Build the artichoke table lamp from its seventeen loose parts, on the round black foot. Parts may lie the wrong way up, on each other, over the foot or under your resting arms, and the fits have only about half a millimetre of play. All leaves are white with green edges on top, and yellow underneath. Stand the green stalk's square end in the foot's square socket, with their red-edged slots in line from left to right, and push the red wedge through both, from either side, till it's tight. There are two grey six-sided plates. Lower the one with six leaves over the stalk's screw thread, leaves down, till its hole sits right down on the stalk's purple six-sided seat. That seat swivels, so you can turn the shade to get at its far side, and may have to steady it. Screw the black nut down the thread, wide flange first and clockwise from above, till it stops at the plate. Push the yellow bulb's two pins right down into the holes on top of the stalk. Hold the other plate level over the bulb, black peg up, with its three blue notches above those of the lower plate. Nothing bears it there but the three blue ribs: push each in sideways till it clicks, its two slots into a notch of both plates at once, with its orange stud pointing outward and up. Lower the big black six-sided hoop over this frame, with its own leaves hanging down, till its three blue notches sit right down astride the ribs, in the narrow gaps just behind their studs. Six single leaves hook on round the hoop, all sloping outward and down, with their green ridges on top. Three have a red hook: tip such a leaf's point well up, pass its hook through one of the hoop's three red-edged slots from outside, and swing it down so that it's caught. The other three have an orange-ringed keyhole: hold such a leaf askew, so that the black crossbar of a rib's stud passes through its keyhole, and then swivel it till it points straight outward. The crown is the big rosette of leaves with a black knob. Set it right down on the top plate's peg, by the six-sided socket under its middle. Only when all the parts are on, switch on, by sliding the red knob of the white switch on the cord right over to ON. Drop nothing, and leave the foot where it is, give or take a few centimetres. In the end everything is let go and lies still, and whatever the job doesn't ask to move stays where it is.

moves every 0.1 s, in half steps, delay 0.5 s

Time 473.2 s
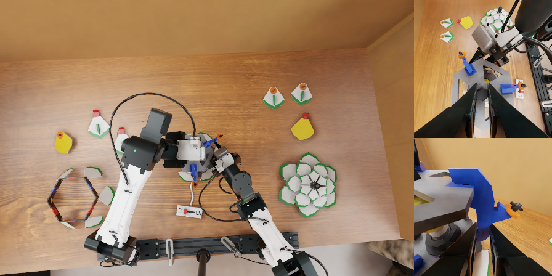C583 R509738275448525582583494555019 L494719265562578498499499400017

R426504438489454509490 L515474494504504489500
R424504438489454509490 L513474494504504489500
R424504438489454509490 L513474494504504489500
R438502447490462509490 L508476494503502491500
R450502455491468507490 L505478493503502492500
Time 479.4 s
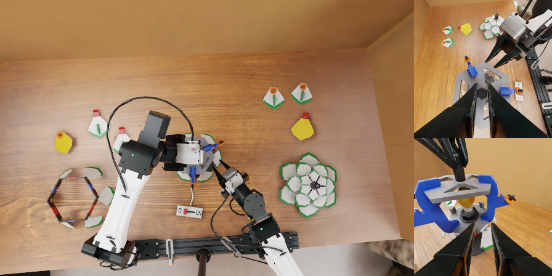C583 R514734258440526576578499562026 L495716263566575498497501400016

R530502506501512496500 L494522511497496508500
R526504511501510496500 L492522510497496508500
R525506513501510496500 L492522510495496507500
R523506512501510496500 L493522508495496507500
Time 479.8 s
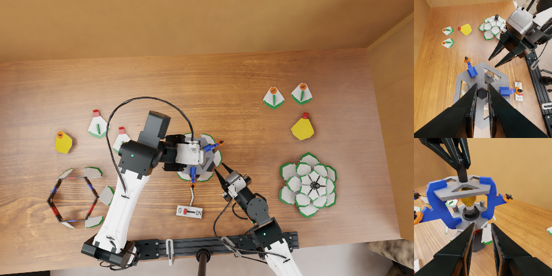C583 R515733255440526576578499562026 L495716263567575499497501400016

R523504514501512496500 L493520508495496507500
R523504514501512496500 L493522508495496507500
R523504514501512496500 L493520508497496508500
R523504514501512496500 L493520508497498508500
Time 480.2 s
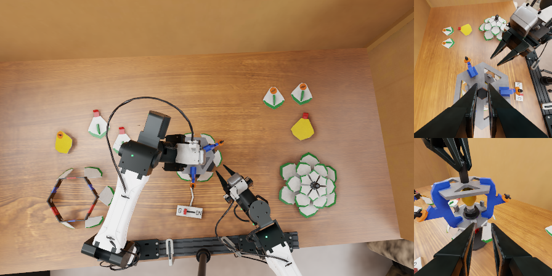C583 R516733254440525576578499562026 L495716263567575499497501400016

R523502514501512496500 L493520508497498508500
R523502514501512496500 L493520508497498508500
R519502511501510496500 L493520508497496508500
R518502510501510496500 L493520508497496508500
R518502510501510496500 L493520508497498508500
R517502512501510496500 L493520508497498508500
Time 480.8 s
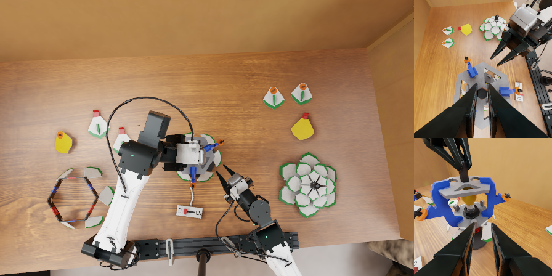C583 R517733254440525576579500562026 L495716263567575499497501400016

R517502512501510496500 L493520508497498508500
R517502512501510496500 L493520508497498508500
R517502512501510496500 L493520508497498508500
R517502512501510496500 L495520509497498508500
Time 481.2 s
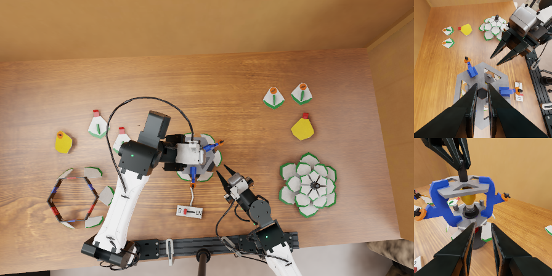C583 R517733254440526576579500562026 L495716263567575499497501400016

R516502510501508496500 L495518509497498508500
R511502506501506498500 L495518507496498505500
R507500505 L495518507496498505500
R503500503 L495518507496498505500
L495518507496498505500
L495518507496498505500
L495518507498498506500
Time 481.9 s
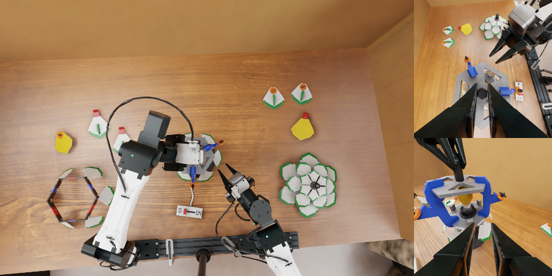C583 R519733255443526578581498559026 L495716263566575499498501400016

L497508503499500504522
L499500497500500500522
L498500499500500500511
hold
L492492499
L483482500
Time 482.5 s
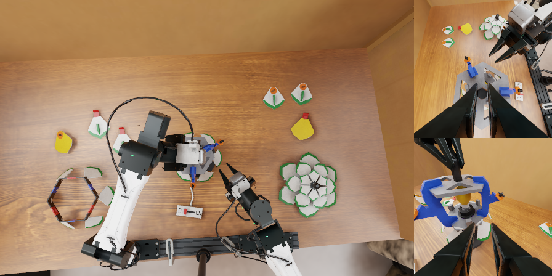C583 R519733255444526579581498559026 L495716263566575499498501400021

L461456503
L446434509508500496500
L437456516515500482495
L434488519517498470495
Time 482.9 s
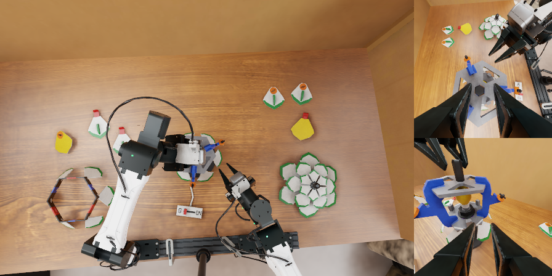C583 R519733255444526579581498559026 L495716263566575499498500400037

L435534509507498468495
L442554497498500470495
L452570492500502470495
L457580496502500469495
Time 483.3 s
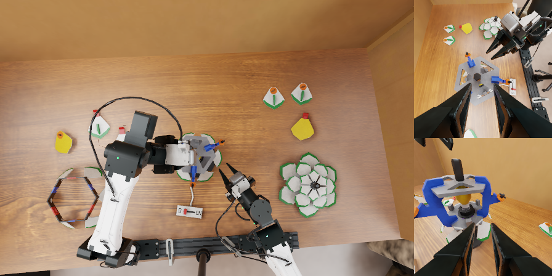C583 R519733255444526579581498559026 L486707263567574501501501400035

L462576493505500472495
L469566491507500475495
L467580493507500475495
L461600495505498472495
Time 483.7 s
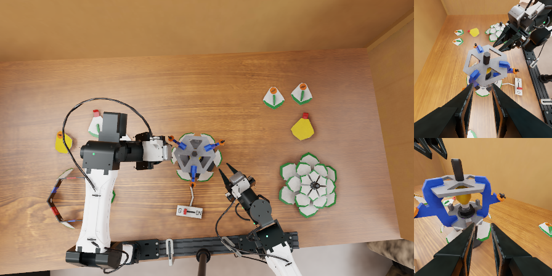C583 R519733255444526579581498559026 L474717266577563505507499400028

L459618496503498473495
L463630498501498473495
L470632496502500475495
L472634495503500478495
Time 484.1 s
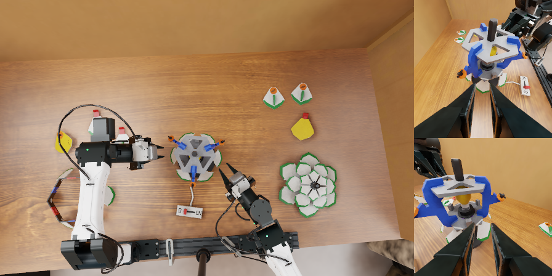C583 R519733255444526579581498559026 L467729266584554508510499400022

L501614496502500482495
L528596497503500486495
L549558494498500489495
L558536486487500489495
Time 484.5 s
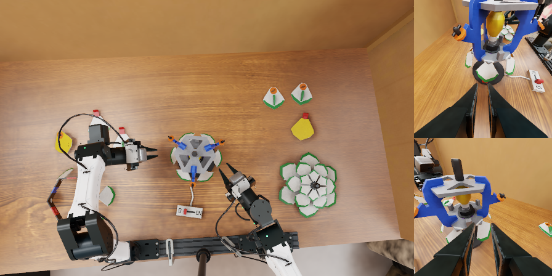C583 R519733255444526579581498558026 L459748267589543511513499401015

L553524480480500491500
L543520481477500492500
L531514483481498493500
L526512486485498495509
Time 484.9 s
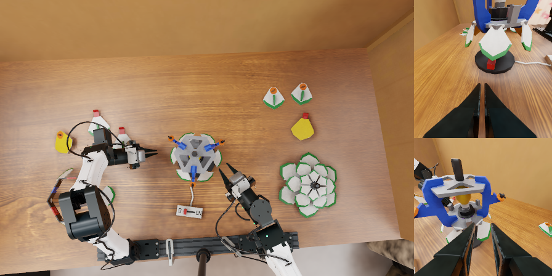C583 R519733255444526579581498558026 L458766270592537516514508401004

L523512483486500497500
L522508484488500498500
L520508486491500497500
L518508485491502497500
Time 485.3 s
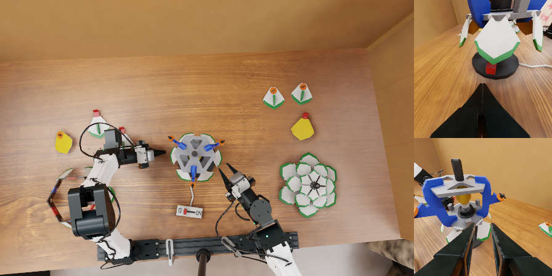C583 R519733255444526579581498558026 L465769270593535515514506401000

L513506486492502497500
L511504487
L511504487
L511504487
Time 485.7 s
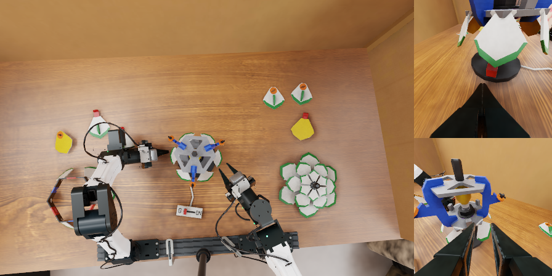C583 R519733255444526579581498558026 L467770270593534515515503401000

L511504487
L511504487
L509506486
L508504488
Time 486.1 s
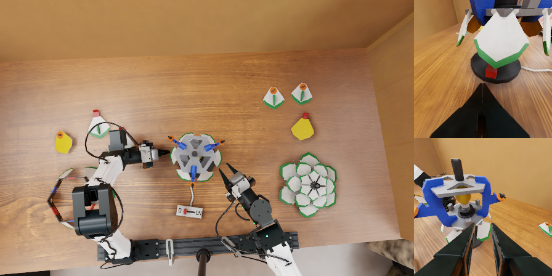C583 R519733255444526579581498558026 L468771270593534515515502401000

L506504489
L506504489
L506504489
L506504489
